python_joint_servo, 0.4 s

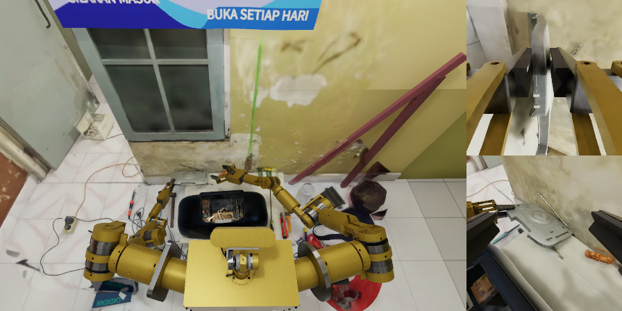R joints -56 93 69 -48 47 31 -36, 600 112 467, 49 69 -53, 75 -64 -14, 91. L joints 57 88 -117 -7 27 -26 -97, 647 423 243, 89 -18 -42, 42 -3 91, 16. Camera -183 32 1787, 56 -1 -83, -1 -100 1
right.servo_j([-0.976, 1.616, 1.203, -0.831, 0.813, 0.537, -0.634])
right.gripper.move(0.091)
left.servo_j([1.001, 1.532, -2.043, -0.118, 0.477, -0.457, -1.687])
left.gripper.move(0.016)

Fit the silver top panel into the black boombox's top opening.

left.servo_j([1.041, 1.546, -2.058, -0.154, 0.474, -0.533, -1.666])
left.gripper.move(0.000)
